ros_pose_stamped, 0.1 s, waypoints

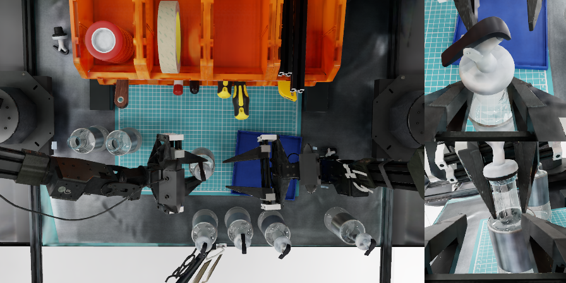R -114 -39 143, -3 100 8, 98 5 -18, 46. L -105 21 134, 3 -81 -58, -100 0 -5, 25. Camera -1 4 866, -7 0 -100, 1 -100 0
right_pose: {position: {x: -0.1137, y: -0.0391, z: 0.1430}, orientation: {x: -0.513, y: -0.441, z: -0.463, w: 0.573}}
right_gripper: {position: 0.0462}
left_pose: {position: {x: -0.1051, y: 0.0213, z: 0.1336}, orientation: {x: 0.620, y: -0.638, z: 0.337, w: 0.307}}
left_gripper: {position: 0.0255}

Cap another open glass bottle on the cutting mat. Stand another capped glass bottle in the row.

right_pose: {position: {x: -0.1116, y: -0.0509, z: 0.1383}, orientation: {x: -0.557, y: -0.435, z: -0.414, w: 0.574}}
right_gripper: {position: 0.0469}
left_pose: {position: {x: -0.1385, y: 0.0331, z: 0.1711}, orientation: {x: 0.615, y: -0.624, z: 0.342, w: 0.339}}
left_gripper: {position: 0.0133}
